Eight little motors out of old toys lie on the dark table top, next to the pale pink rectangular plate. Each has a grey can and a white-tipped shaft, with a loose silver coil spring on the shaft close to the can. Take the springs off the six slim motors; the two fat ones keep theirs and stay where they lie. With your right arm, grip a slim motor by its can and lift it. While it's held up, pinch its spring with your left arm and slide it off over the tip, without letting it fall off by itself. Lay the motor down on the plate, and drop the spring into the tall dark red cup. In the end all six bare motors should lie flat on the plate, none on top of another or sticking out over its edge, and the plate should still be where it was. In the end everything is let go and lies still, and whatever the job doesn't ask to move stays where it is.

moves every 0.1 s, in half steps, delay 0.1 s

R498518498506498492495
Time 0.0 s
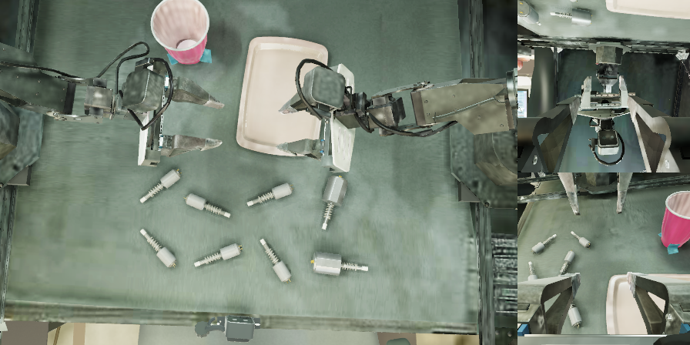C579 R508695303419558502491491401051 L488690304595531494504505600051

R496536496511494481495
R491548490517488473500
R487548481516484469500
R490552470512480467500
R492550464510478467500
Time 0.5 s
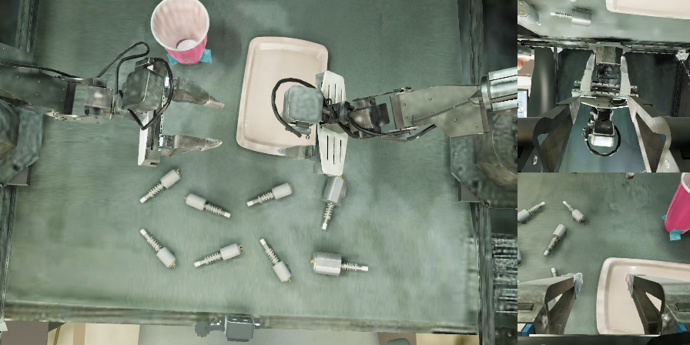C579 R509706303431573504498504400047 L488690304595531494504505600051

R496548458506476470500
R497546452504474470500
R501540450500474472500
R499534452499476476500
R500522458497480482500
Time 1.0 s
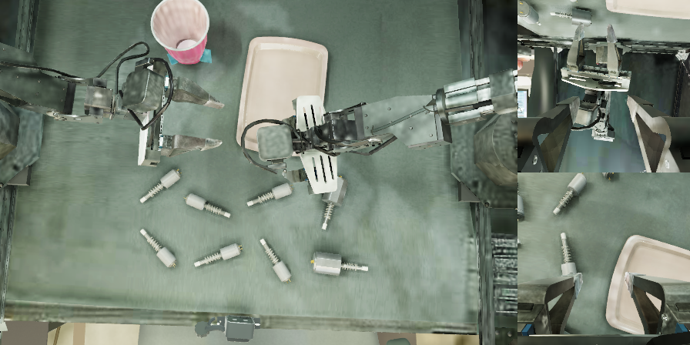C579 R511720296452588498519508402047 L488690304595531494504505600051

R498514464497484486500
R496506466495486490500
R498506468496486492500
R494500472498488496500
R495498476498490498500
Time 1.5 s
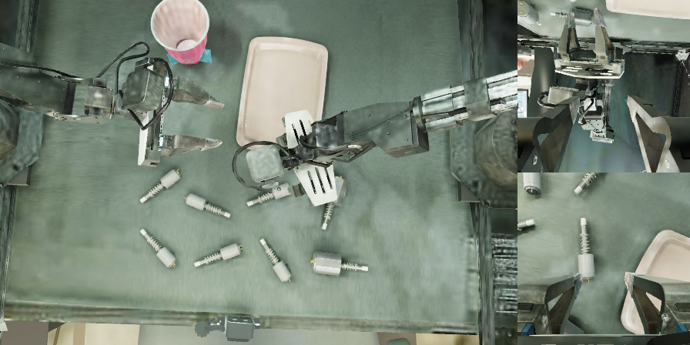C579 R512725290464593491530503405047 L488690304595531494504505600051

R493496476498492498500
R495496476498492498500
R495496476496490498500
R493494478498490498500
R491490482
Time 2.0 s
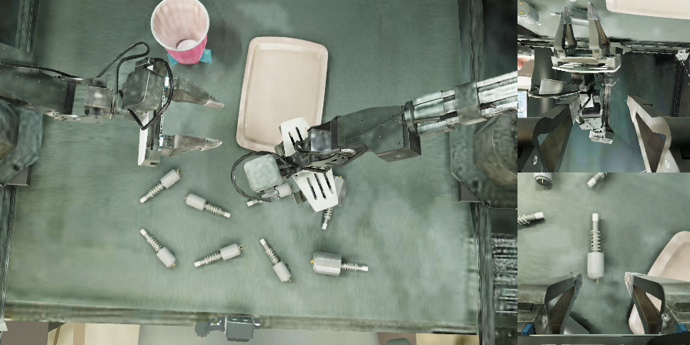C579 R513727288469594488536500407047 L488690304595531494504505600051

R489486489
R489486489
R489486489
R489486491
R493490490
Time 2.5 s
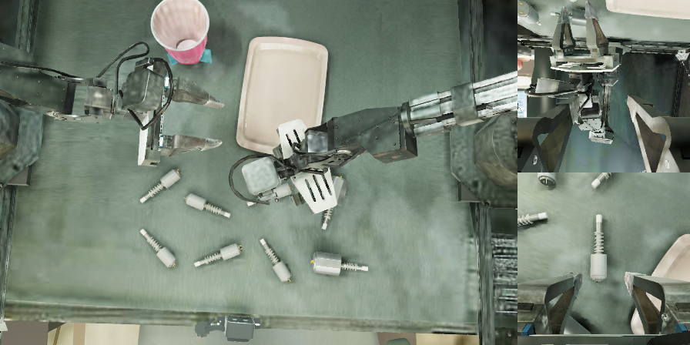C579 R513727287470594487537500407047 L488690304595531494504505600051

R496492494
R498494498
R496494500
R496494500
R498496500
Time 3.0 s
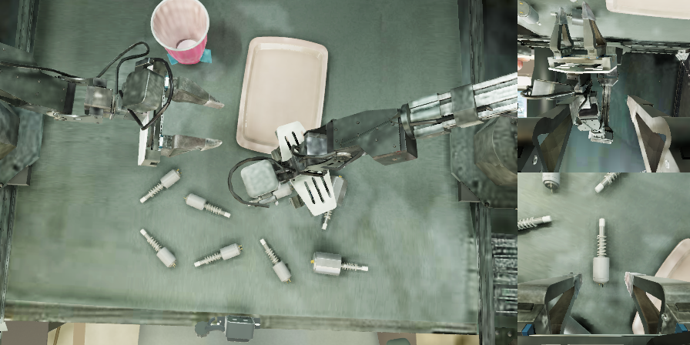C579 R512727286469594487538500408047 L488690304595531494504505600051

hold
hold
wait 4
R502506500
R502510500
R504514500
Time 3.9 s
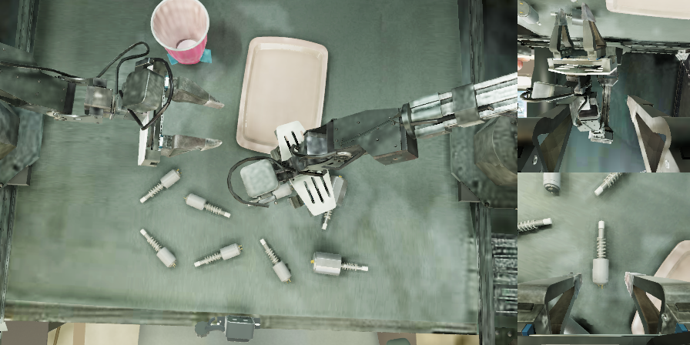C579 R512726286468594487538500408047 L488690304595531494504505600051

R508520498
R512528497
R514530497498500496500
R514532497
R514534499
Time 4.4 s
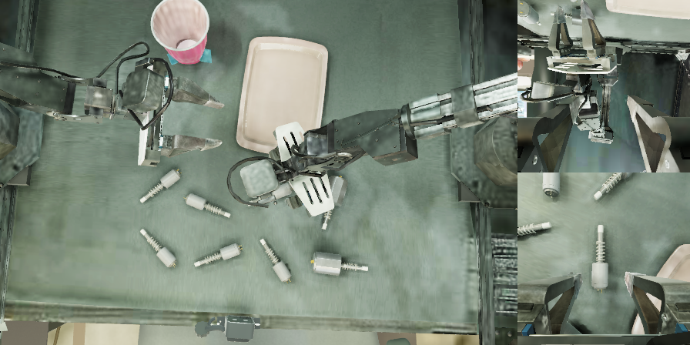C579 R511727285466593486538501407047 L488690304595531494504505600051

R514536501
R516536501502500494500
R514536501
R514534501
R514534501
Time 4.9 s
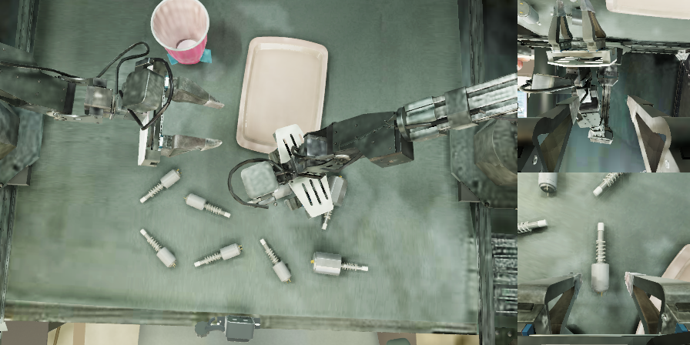C579 R510730285465593486538501407047 L488690304595531494504505600051

R514534501500500494500
R516536501500500494500
R516536501500500494500
R516536501502500492500
R516534501502500494500
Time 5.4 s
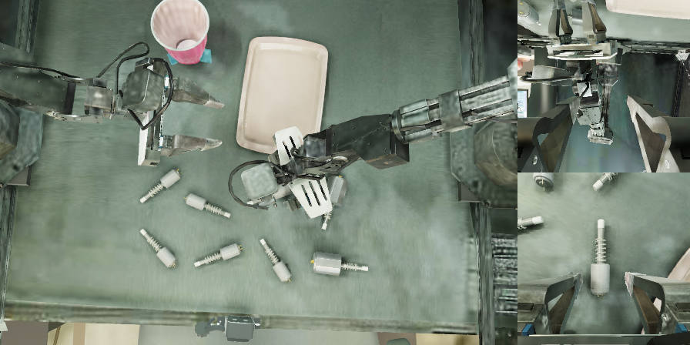C579 R510733285465593486538500407047 L488690304595531494504505600051

R514534501502500494500
R516534501
R518538501500500492500
R500500500500500500500
R500500500
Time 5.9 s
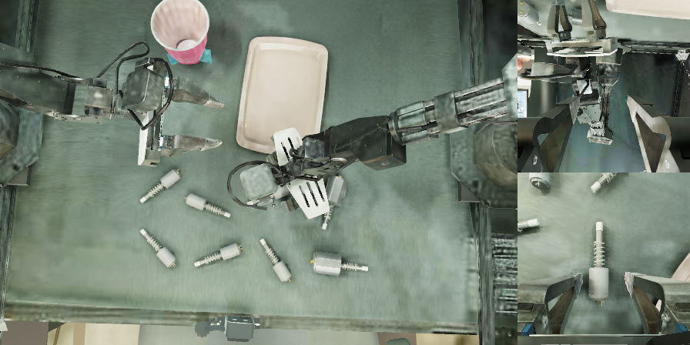C579 R509734285463592486537501407047 L488690304595531494504505600051

R502502500
hold
hold
R510500495500500494489
R522498495499500488489
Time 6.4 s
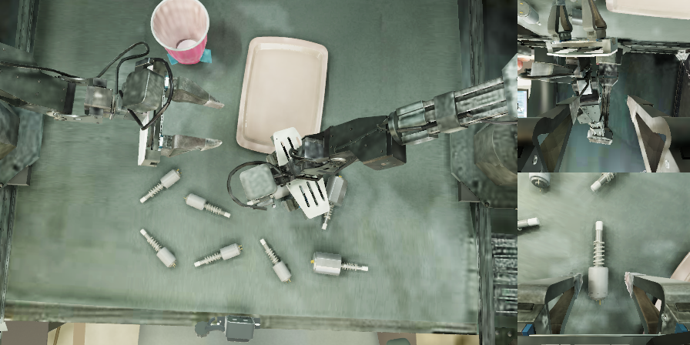C579 R510734285464592487538501407045 L488690304595531494504505600051

R516496493500500492467
R508496498500500496472
R500498498500500500484
R498496498500500500490
R500498498500500500490
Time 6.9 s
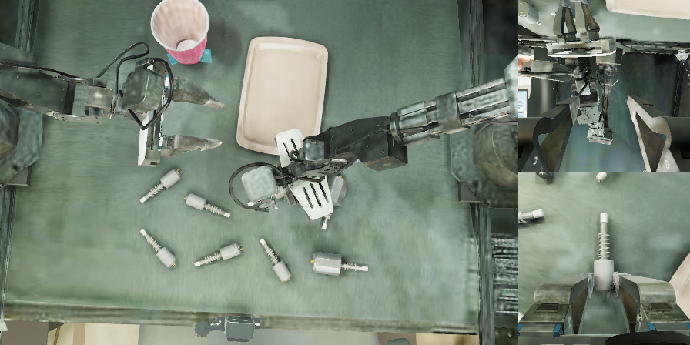C579 R512734285469594486538499407021 L488690304595531494504505600051

R498498498500500500490
R500468500 L500500500500500500491
R498440502 L500500500500500500491
R497422516500506504490 L500500500500500500495
R498420528498512504490
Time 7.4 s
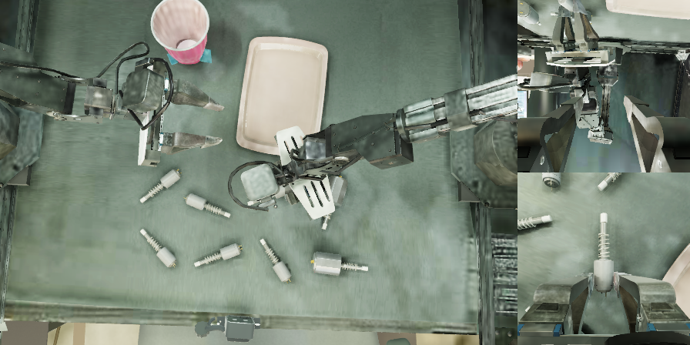C579 R512728285469594486538499407021 L488690304595531494504505600043

R498428536498512504490
R499438554498518504490 L505498514502500494500
R497442564500524506490 L507498526501498490500
R498446566500524508490 L510498536503496488500
R498448568498524508490 L512496543505496486500
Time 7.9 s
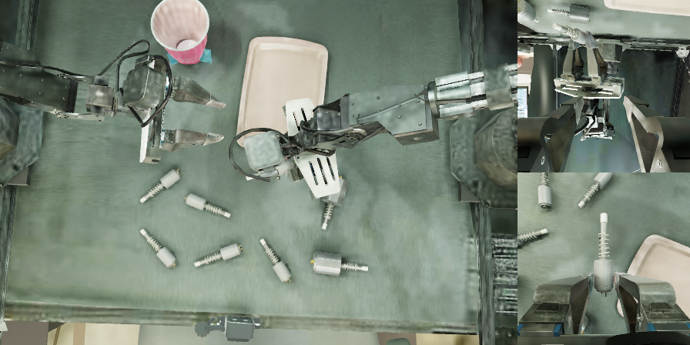C579 R512713293463592489527500404021 L489690306596528494504505600043

R498448570498526508490 L512496545505498484500
R498450570498526506490 L513496547503498484500
R497454564500522506490 L510494540503498486500
R497462556500520506490 L508494532503498490500
R499468548500518506490 L507496524504498492500
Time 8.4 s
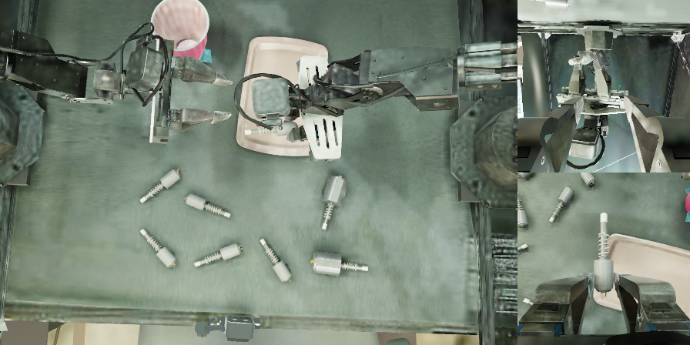C579 R512702306457590495510500401021 L491690314598518496503502600043

R498474540498514504490 L507494522502498492500
R498482530500510502490 L505494516502498494500
R497486526500508502490 L503492512
R497488522500508502490 L502492508
R497488522498508502490 L502492506
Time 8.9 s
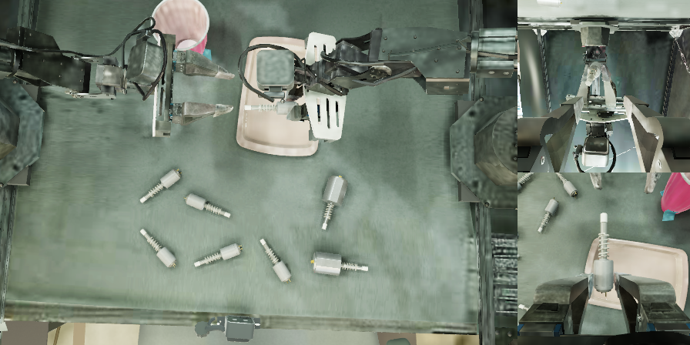C579 R512697312454589499502500400021 L492690317599515497503501600043

R497488524498508500490 L502494506
R497488522500508502490 L502494506
R497490520500508502490 L502492506
R497492518500506502490 L502494506
R497496516 L502496502
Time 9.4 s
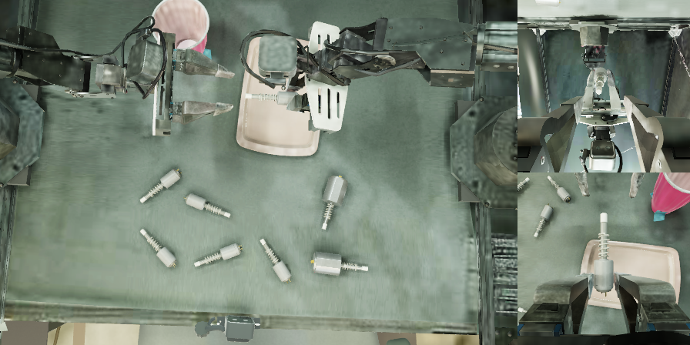C579 R512695315453588500498499400021 L492690317599515497502501600043

R499500514 L502496500
R497500510 L502496500
R496500508 L502496500
R496500508 L502496500
R498502508
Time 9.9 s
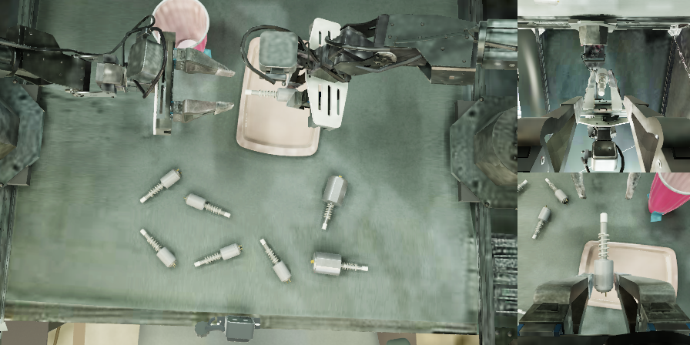C579 R512694316453588501497499400021 L492689317599514498502501600043

R498502506
R498504504
hold
hold
R500506502
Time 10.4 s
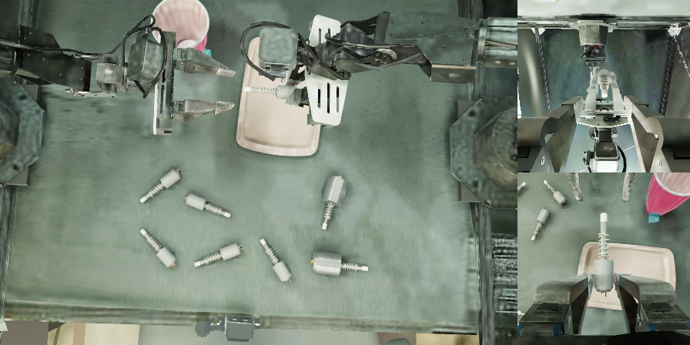C579 R512693317452588501496499400021 L492689317599514498502500600043

hold
hold
hold
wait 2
L520504499
L538506498
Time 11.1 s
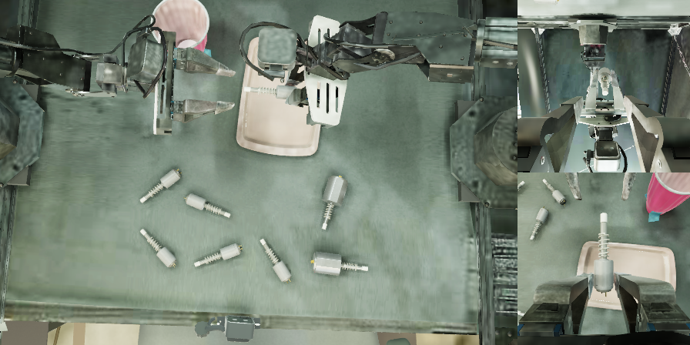C579 R512694317453588501496499400021 L493689318599514498502500600043

L538508496
L534510494
L530508494
L530508496
L524508497
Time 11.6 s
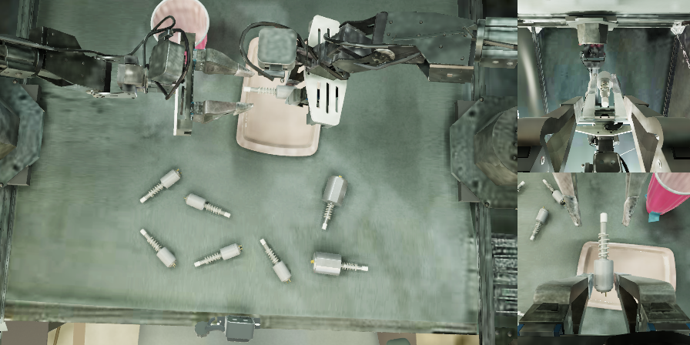C579 R512694317453588501496499400021 L500690317599513498502500600043

L518506497
L516504497
L516506497
L518506497
L516506495
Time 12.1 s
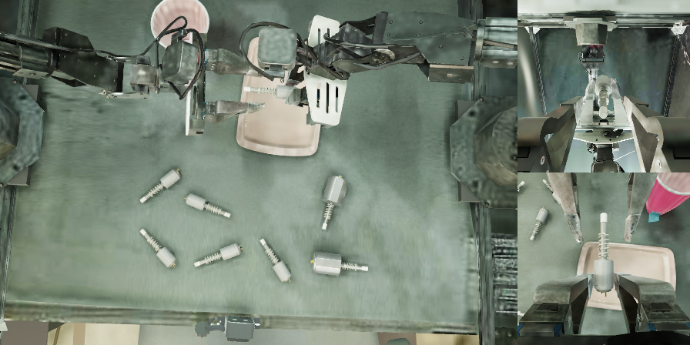C579 R512694317453588501496499400021 L504690318599513498502500600043

L510506495
L506504496
L502504496498500500482
L502504496500502500482
L500502496500500500489
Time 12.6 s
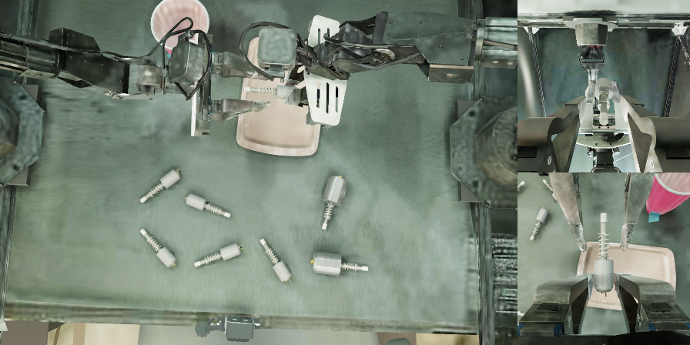C579 R512694317453588501496499400021 L506691318599514498502500600031

L500502496
hold
hold
hold
L500500502500500500481
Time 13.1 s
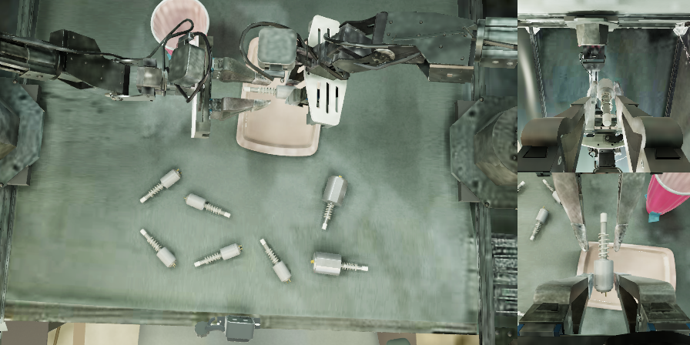C579 R512694317453588501496499400021 L506691317599513498502500600025

L500500500500502500481
L500500500500500500492
hold
hold
hold
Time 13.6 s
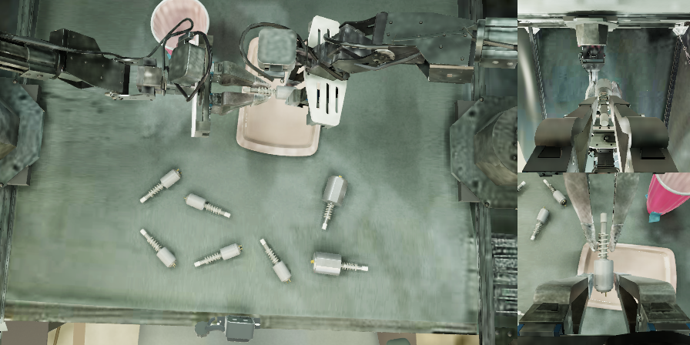C579 R512694317453588501496499400021 L506691317599513498502500600011

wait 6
L482500501
L466498500
L440492501
L420490500
L430492500
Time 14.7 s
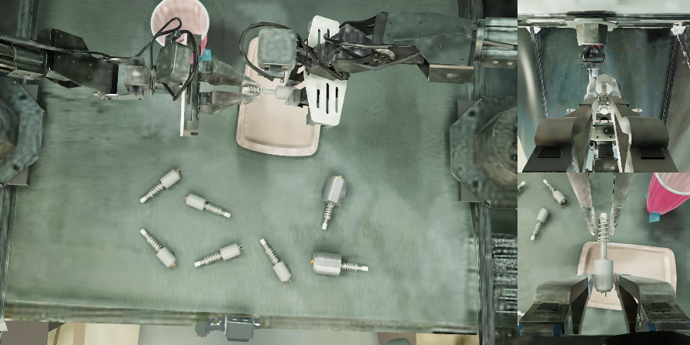C579 R512694317453588501496499400021 L500690317599513498502500600011

L433496516500496502490
L430502530498492504491
L432504538498490504491
R503510510498502498490 L443512557498484508491
R503518522500502496490 L454520571499480512491
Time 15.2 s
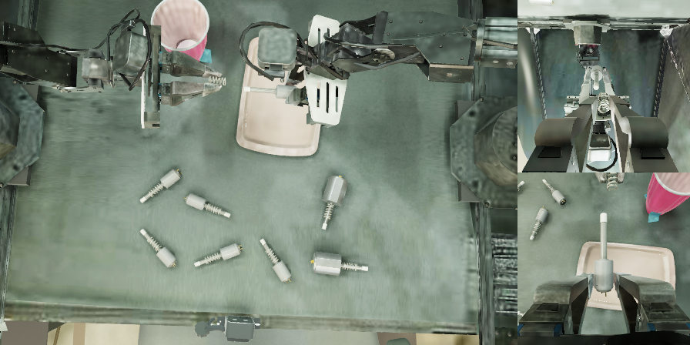C579 R512694317453588501496500400021 L486689322599515502498501600011

R506526530500504494490 L458524574499478512491
R508538542500504492490 L462526574499478512491
R511550551498504492490 L464524570497480512491
R513558561497506490490 L462526570497480512491
R513560563497508490490 L465522564499482510491
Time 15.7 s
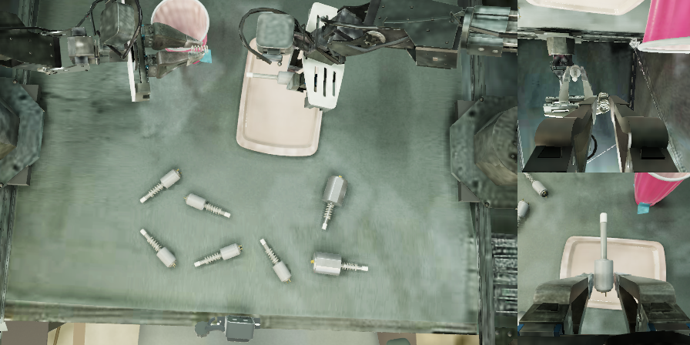C579 R513700326456590503494500400021 L479692336596522516484501599011

R513562561497508488490 L467522556499484510491
R513562559497506488490 L471520550497484510491
R508542542498504492490 L478516535498488508491
R504544536500504496490 L480514531498490506491
R502552536500504496490 L480514533498490506491
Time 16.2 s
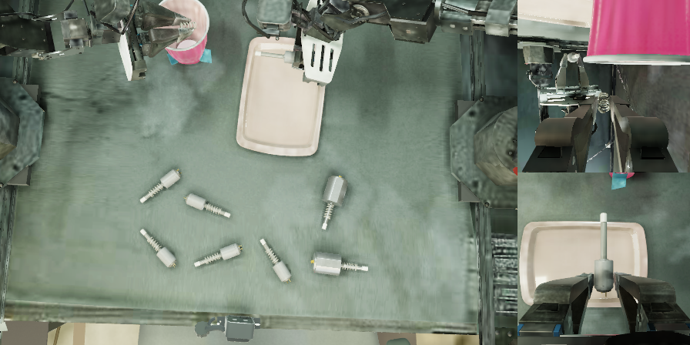C579 R516712339464593504488499401021 L474695347593528525474501596011

R504560540500504494490 L478514537498488506491
R506542530 L483510525498492504491
R503540514 L489508513
R498540504 L492506506
R500542500 L492506506
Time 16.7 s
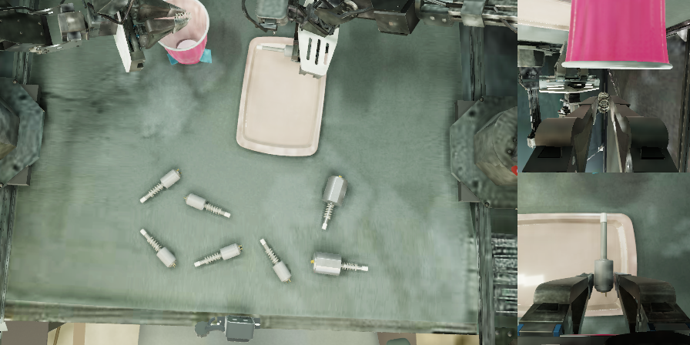C579 R516722346466594505486500401021 L472697351591530529469501595011

R504538498 L494506506
R506530498 L494506504
R506526498 L496504502
R506524498 L496506502
R506522496 L496504502
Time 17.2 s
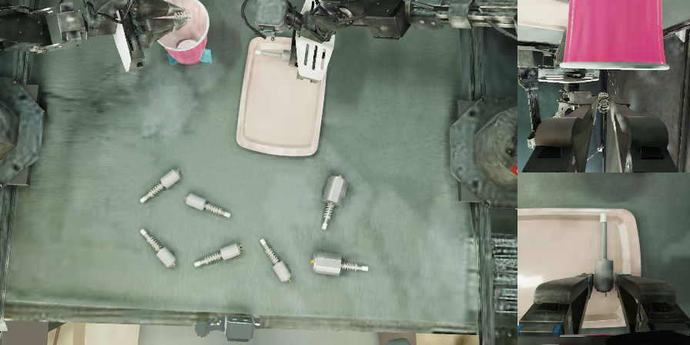C579 R516728346466594505486500401021 L472697351591530529469501595011

R506522496 L498504500
R506522496
R506520496
R506512496 L502500498500500500525
R506508496 L502500498500500500525
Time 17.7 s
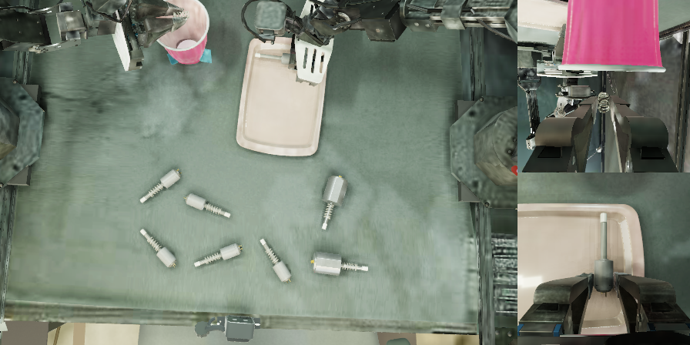C579 R516732346466594505486500401021 L471697352590530530468501595013

R508508496 L502502496500502500519
R506506496 L502502496
R506506496
R504504496
hold
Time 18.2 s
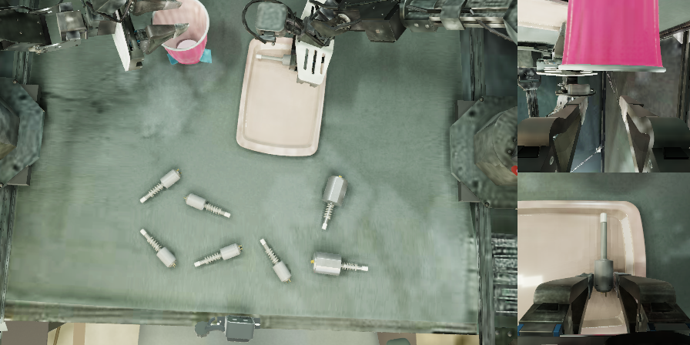C579 R516732346466594505486500401021 L471697352591530530468501595034

hold
hold
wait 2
R498498500500500500514
R500500498500500500510
R500500500500500500506
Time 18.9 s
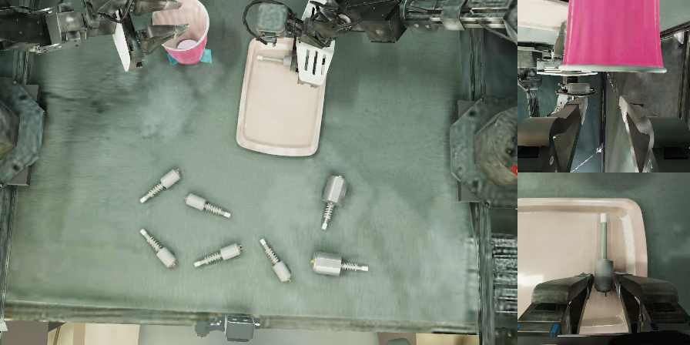C579 R517733345466594505486500401026 L471697352591530530469501595034

hold
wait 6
R500468500
R500432500
R492410468500510502500
R483404439502518506500
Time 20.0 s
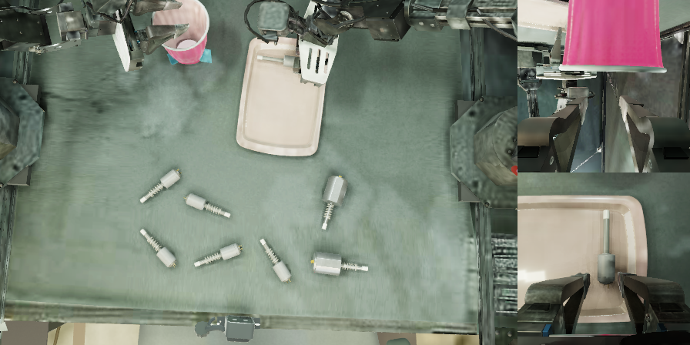C579 R518728344469595503485499401030 L471697352591530530469501595034

R479436415504518506511
R481464409504516504511
R489488412504516502506
R493492442504510502500
R493492442504508502500
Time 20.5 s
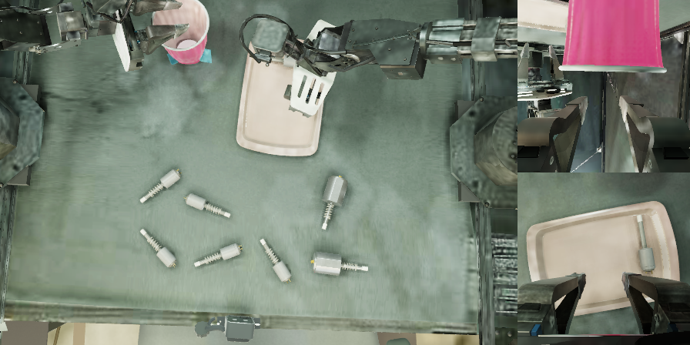C579 R516719328469595509469499405040 L471697352591530530469501595034

R492492434502514502500
R492494418502518502500
R495494436502508502500
R495494440504508502500
R495494436504516502500
